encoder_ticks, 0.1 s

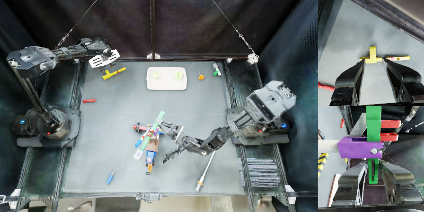R joints 28 15 41 -116 75 57, -31 -18 186, 51 86 1, -5 2 100, 18. L joints 50 14 19 19 55 -82, 325 258 60, 20 17 -97, 51 -86 -4, 34. Camera -319 -5 974, 41 -2 -91, -2 -100 2
2370,2218,2513,731,2898,2698,18,2612,2208,2267,2262,2678,1113,34

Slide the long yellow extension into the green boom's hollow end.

2370,2218,2513,731,2898,2698,0,2614,2210,2268,2264,2674,1112,34
